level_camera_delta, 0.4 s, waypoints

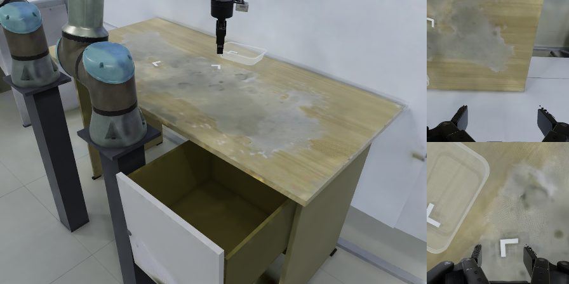R 40 501 1270, 0 100 -1, -4 -1 -100, 57. L -377 155 1468, 32 87 37, -76 0 66, 88. Camera 578, 2 58 81, 100 -3 0

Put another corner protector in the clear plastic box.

R495502486500494500501
